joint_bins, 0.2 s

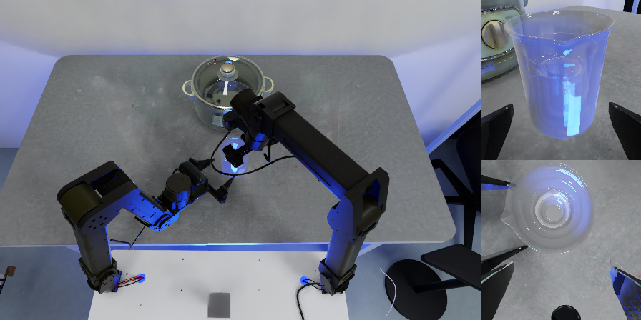R joints 37 103 99 -71 1 1, 319 -79 166, 18 13 -97, 57 -82 0, 87. L joints -41 109 27 68 0 1, 314 7 60, 70 -66 -26, -69 -73 0, 87. Camera -90 -47 859, 48 -1 -87, 1 -100 1

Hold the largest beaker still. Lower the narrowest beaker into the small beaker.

127 116 115 135 128 127 255 129 109 120 109 127 128 255
